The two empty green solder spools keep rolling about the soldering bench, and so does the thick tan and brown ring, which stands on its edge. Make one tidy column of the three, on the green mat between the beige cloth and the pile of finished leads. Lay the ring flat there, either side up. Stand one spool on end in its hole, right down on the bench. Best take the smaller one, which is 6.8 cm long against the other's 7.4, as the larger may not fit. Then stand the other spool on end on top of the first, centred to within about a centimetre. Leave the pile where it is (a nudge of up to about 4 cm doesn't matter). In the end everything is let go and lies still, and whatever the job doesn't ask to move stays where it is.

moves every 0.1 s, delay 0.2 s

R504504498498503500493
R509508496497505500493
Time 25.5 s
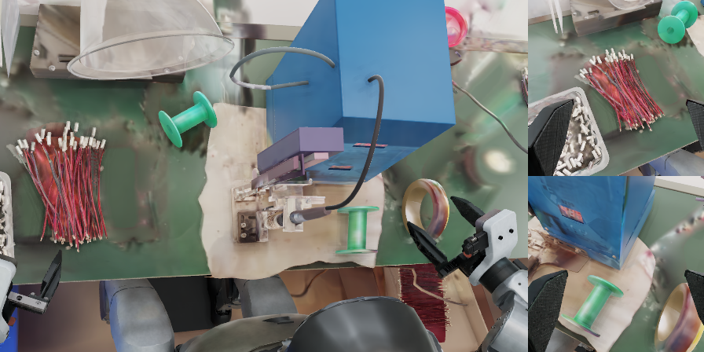C571 R616667265462557573590504544083e621661199 L480670256530558576594496466082e484666192

R512510494496507500500
R513511493495507499500
R513511493495507499492
R514511493495507499492
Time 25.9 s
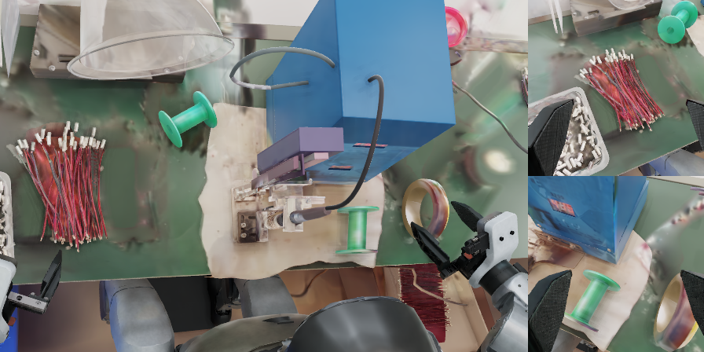C571 R619669264466559573592506539077e620661198 L480670256530558576594496466082e484666192

R514511493495508499495
R514511493495508499500
R512511494495507499500
R512511493495507499495
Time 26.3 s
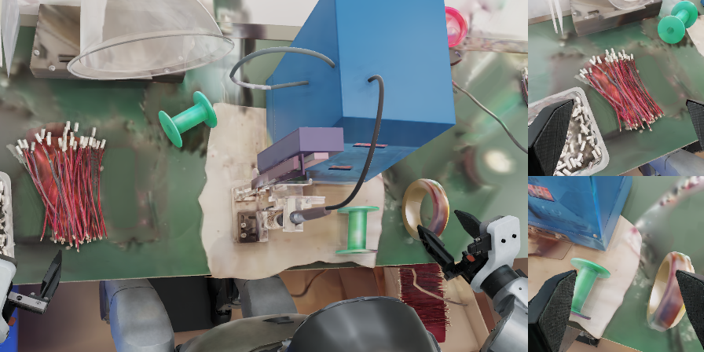C571 R623673262473564572595506530070e620660196 L480670256530558576594496466082e484666192

R512511493495507499495
R513510493495507500500
R512510494496507500500
R511509494496506499500
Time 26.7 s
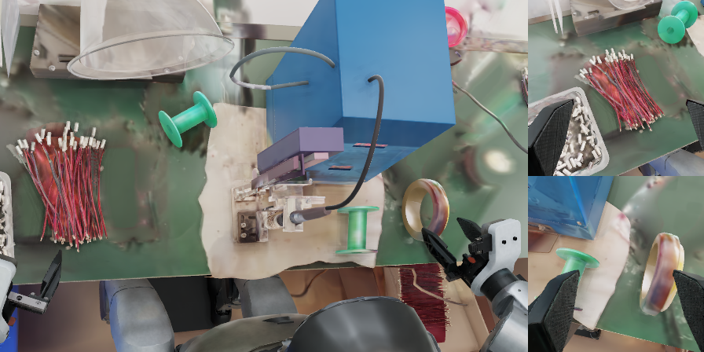C571 R627676261479567571597507522066e619660195 L480670256530558576594496466082e484666192

R509508494496505499500
R506505495497503499500
R506504496498503499495
R506504496498503499495
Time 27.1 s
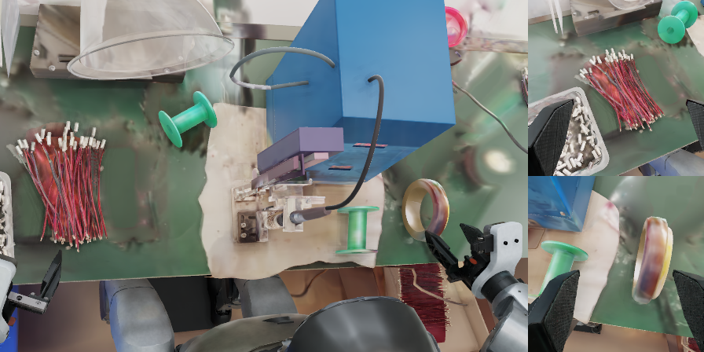C571 R630679259484570569598508516066e619660195 L480670256530558576594496466082e484666192

R507505496497504499500
R507505496497504499500
R506505495497504500500
R506504496498503499500
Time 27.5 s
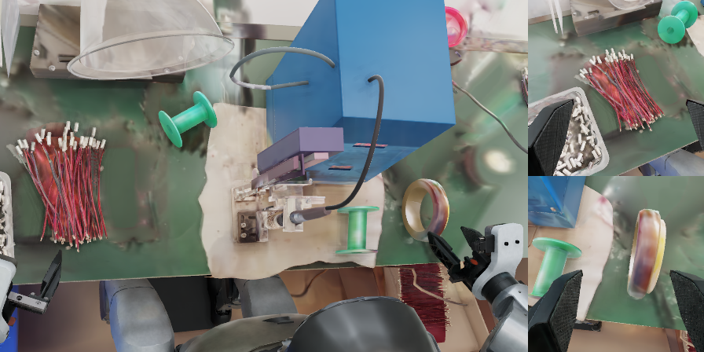C571 R632681259486572568599507512062e619660194 L480670256530558576594496466082e484666192

R505504496498503499500
R505504496498502499500
R505504496498502499500e501494497
R506504496497503499500
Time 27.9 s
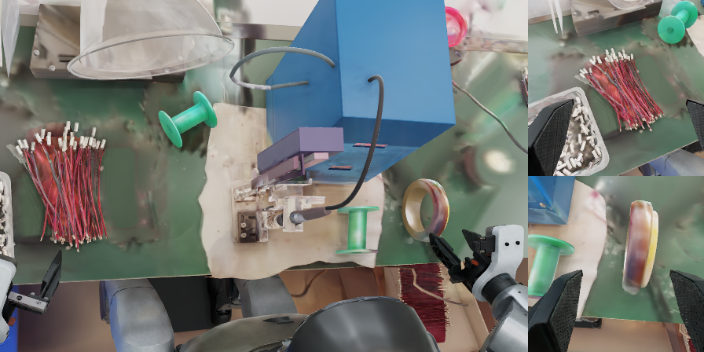C571 R634682258489573567599507509062e618660194 L480670256530558576594496466082e484666192

R502502498
R502501499
R502502498499501500500
R504503498499502500500
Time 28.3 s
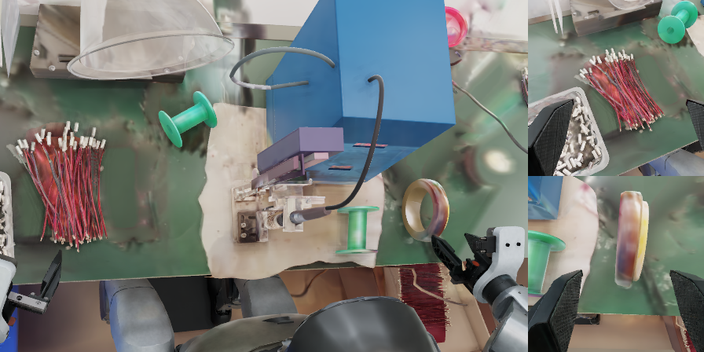C571 R636683257492575566600506505061e619659194 L480670256530558576594496466082e484666192

R504503497498502500500
R504503497
R502501498
R502500499
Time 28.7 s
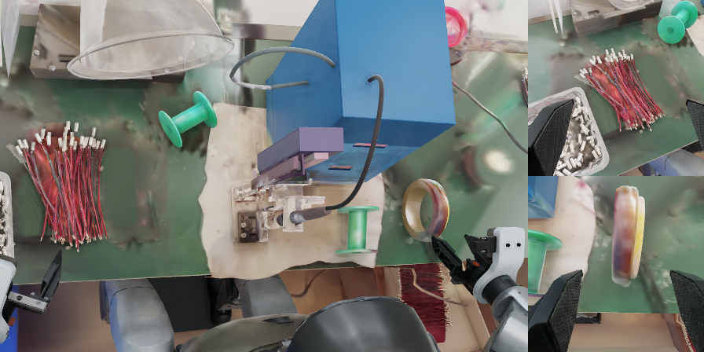C571 R636685256492576565600507503061e619659194 L480670256530558576594496466082e484666192

hold
hold
hold
hold
hold
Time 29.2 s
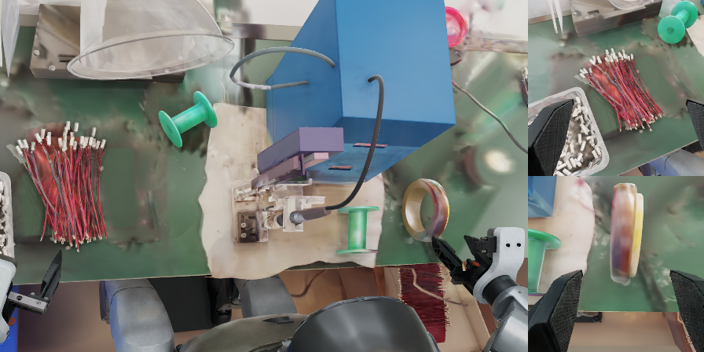C571 R637685256492576565600508503061e619659194 L480670256530558576594496466082e484666192

hold
R500504504500501499500
R499508507500502499500
R497512511500502500500
R496514510500502501500
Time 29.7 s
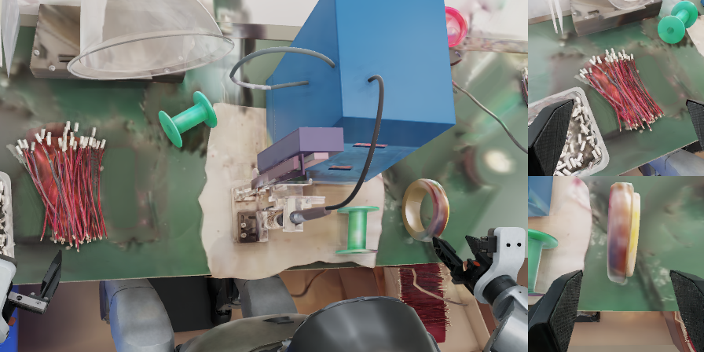C571 R637685257494576565600506502061e619659194 L480670256530558576594496466082e484666192

R496515510500502501494 Le499492492
R497516510499502501494 Le499490491
R497514510 L502499500
R498512508 L501497502
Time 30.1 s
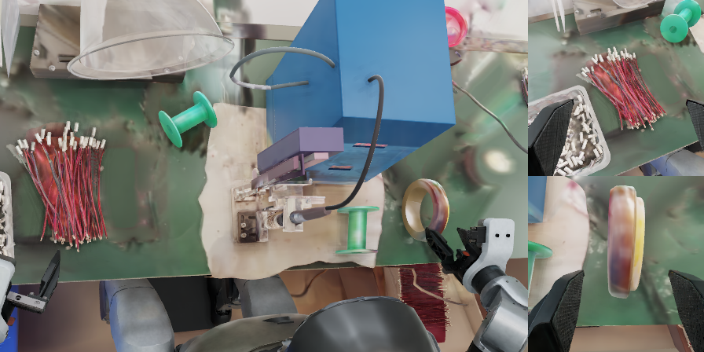C571 R636689260496576565600506500058e618662197 L480670256529559576594496467082e484665191

R498510507
R498507505500500501460
R498504503501500501460
R498502502501500501460
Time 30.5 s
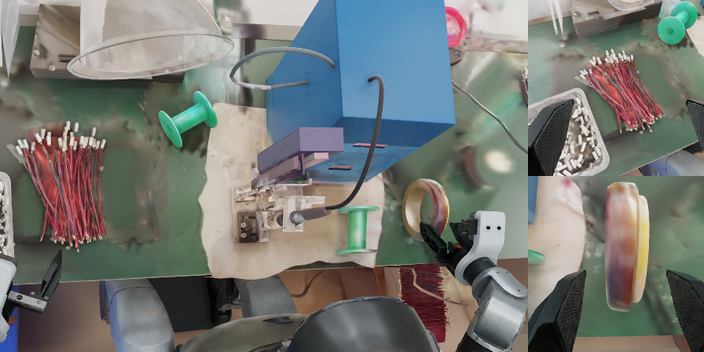C571 R636693262496577564600506499050e618664199 L480669256530558576594496466082e484664190

R498501502501500501473
R498501502500499501472
R497501501500499501472
R495496500501498501490 L505502499499503500500
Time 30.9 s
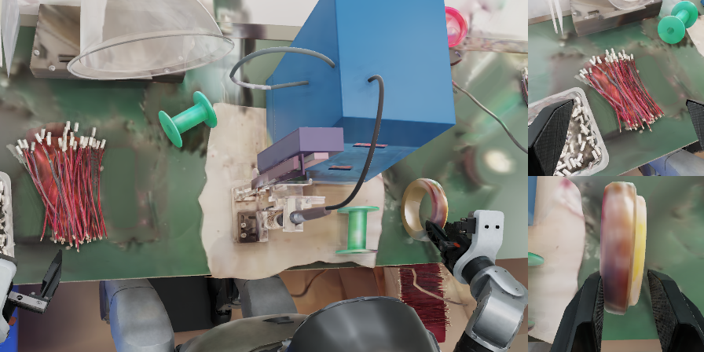C571 R636694263496577564600506499029e618664199 L480670256530558576594496466082e484663190

R493490499501497501490 L510503498498507499500
R491484498502495502490 L515504497497510499500e498490494
R494486499502496501490 L512503498498508499500e498490493
R490489498504493501490 L512502498499508499494
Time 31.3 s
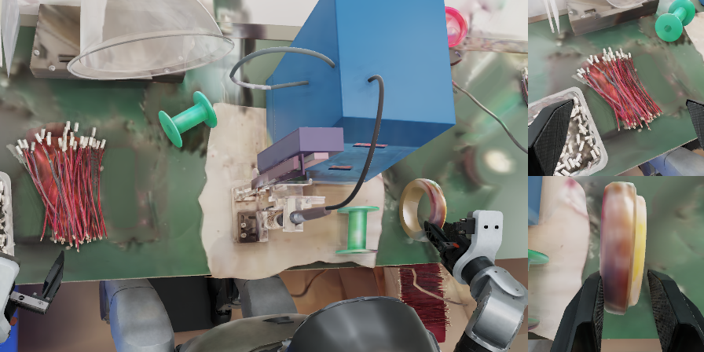C571 R635693262495576564600507500029e618664198 L482670256532559574593495463082e484663189

R486492497505491501490 L513502499499508498494
R483492496506489501490 L515503498498510499500
R485492498506489501490 L515504497497509498500
R484493498506489501490 L514504497498509499500
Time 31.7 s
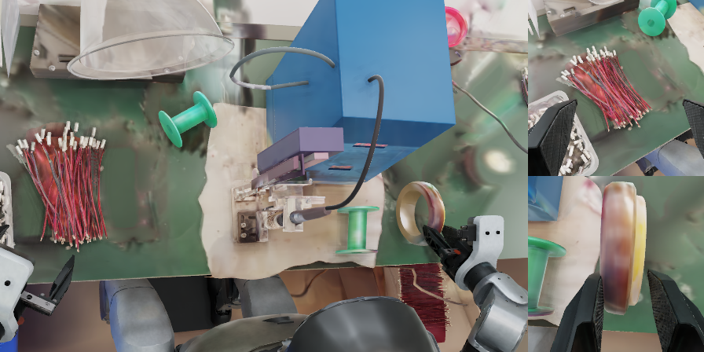C571 R632690261488575566599509508029e617663196 L486671255539560569589494455077e483660188

R483494497506488501490 L514504497498509499500e497492498
R482495495506488501490 L515504497498509499500e496490498
R481495495506487501490 L515503498498509498500
R486496497504491501490 L510501499499506498500
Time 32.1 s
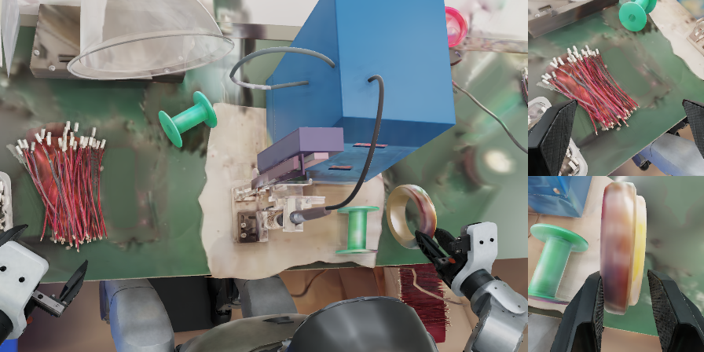C571 R627689259479571568598510520029e615662192 L490672255547562563584492446077e482659188

R486497497504491501490 L509502499498506499494
R485497496504490501490 L510502498498506499494
R482498494505488501490 L512503498498507499500
R482497494505488501490 L513503497498508498500
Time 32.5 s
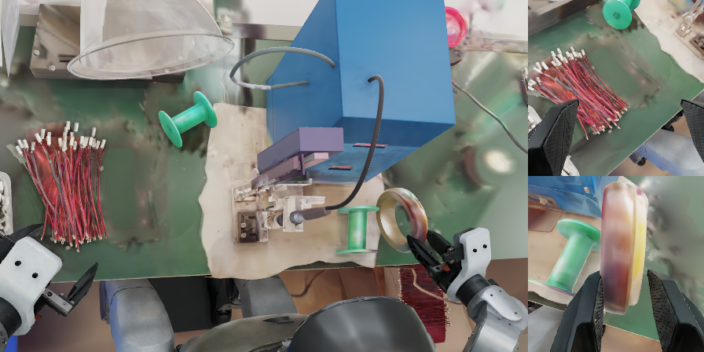C571 R622688257471567568595510530029e613662190 L494673254552563558579490440073e481656188

R487498496504492501490 L510502498499506499500e497493500
R488498496504492501490 L509501498499506499500e497492499
R486498494504491502490 L509501499499505499500
R483499492504489502490 L509501500500505498500
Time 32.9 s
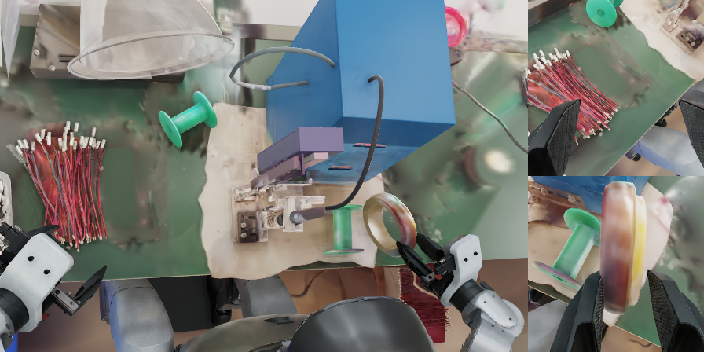C571 R617688256462563568590510542029e611662187 L497674254557564552574488434071e480655188

R482498492504488502490 L509502499499505498500
R488499495503492501490 L507501499499504499500
R488498495503492501490 L506501499499504499500
R486499494504491502490e498493494 L507501499499504499500
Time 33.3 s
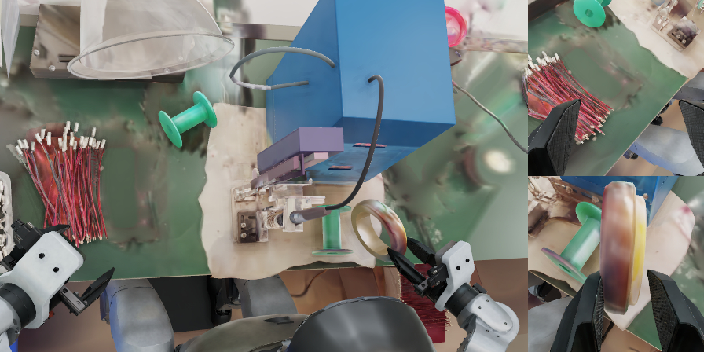C571 R613687253453559566585509552029e609661186 L500675253560564548570486430071e479654189

R482498492504489502490e498492493 L509501499499505499500e496494502
R480497492505488503490 L510501498499506499500e496493502
R486496496505492503490 L507501499499504499500
R486497495504492503490 L506501500500503498494
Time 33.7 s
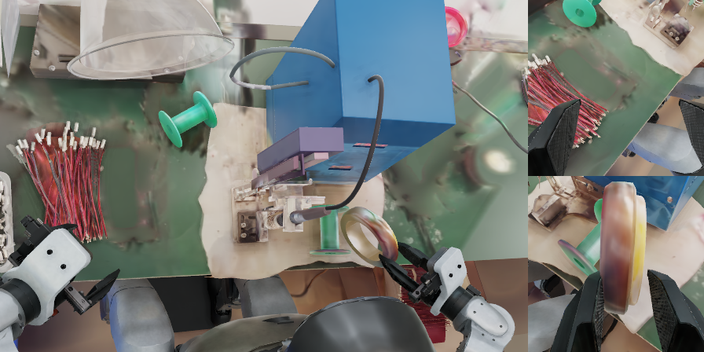C571 R609688251446557562579508561029e608660184 L502675253563565544567485427071e478653190

R485498494504492502490e500492495 L506501499499504499494
R482498492505490502490e500491494 L507501499499505499500
R481497492506489503490 L508501499499505499500
R485496496505492503490 L506500499499503498500
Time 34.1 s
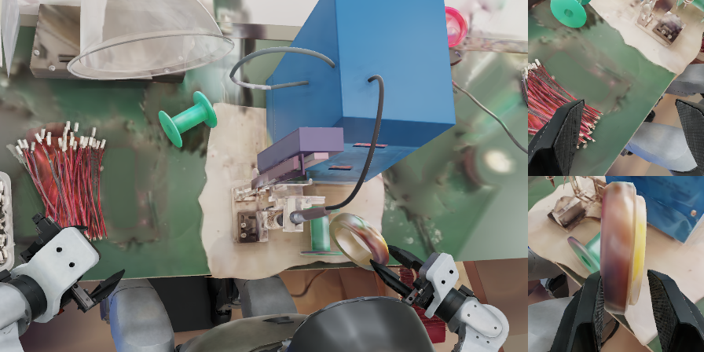C571 R604687249440554559572506569029e608660184 L504676253565565540563484424066e477651190

R485497495505492503490 L507501499499504498500
R484497494505491503490e502493497 L507501499499504499500
R482498492506490503490e502491496 L508501498499505499500e497493503
R481498492505490503490 L508501498499505499500e497492503
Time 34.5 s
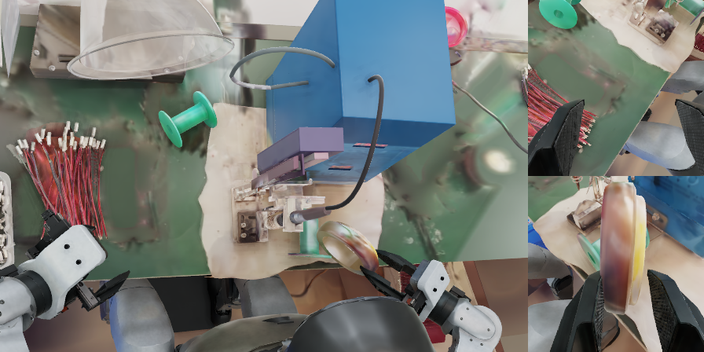C571 R599687247433549555565503576029e607658182 L506676253567565536559482421066e476651192

R485496495505493503490 L506500499500504498500
R485497494505492503490 L507500500500504498495
R484498493505491503490 L508501499499505498495
R482499492505490503490e504493498 L510502498498507499500
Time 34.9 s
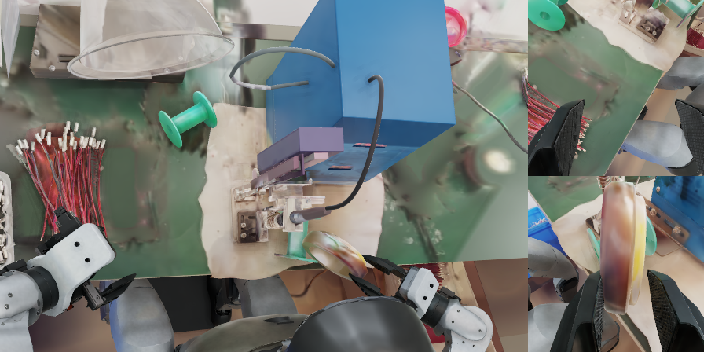C571 R594687245426545550556500583029e608657182 L508677252569565531555481418065e475649193

R482498492505490502490e507490499 L510502498498507499500
R485498493504492502490 L508502498499505499500
R485496495505493504490 L508502498499506498500
R484497493505492504490 L509502498498507498500
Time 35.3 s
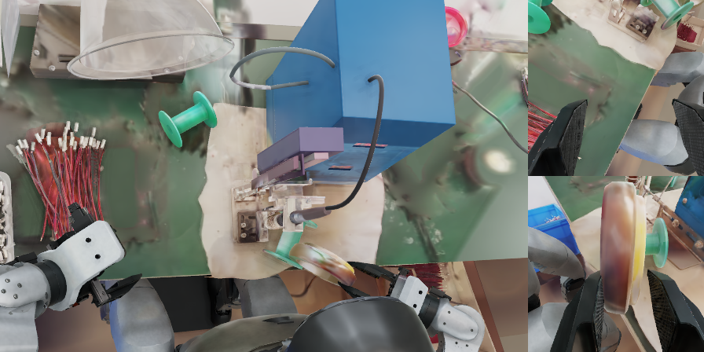C571 R590687242421543543546496589029e609656182 L511678251571566525548479415061e473648196

R482497492506490503490e504496501 L510503497498509498500e495492511
R481498492506490503490e506494501 L511503496497509498500e495492511
R485498493504492502490 L509502497498507498500
R485499492503493503490 L508501497499507497495
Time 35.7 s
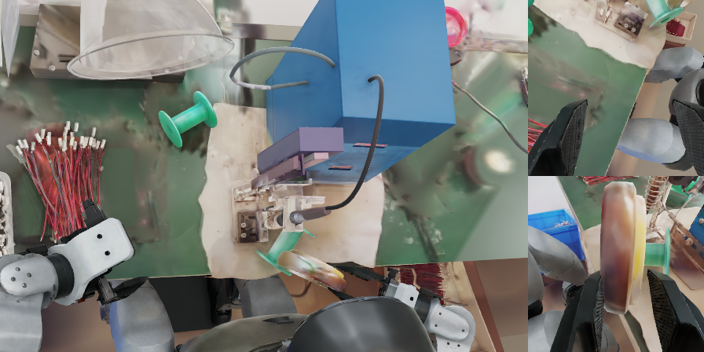C571 R585687240416538538538491592029e609656182 L514679251574565516540477411061e472647199

R484499493504492502490 L508503496498509497495
R482499492506490503490 L509504495497511498500
R482499493507490503490e506500504 L508505495497511499500
R482500495508489503490e508502506 L508505494497512498500
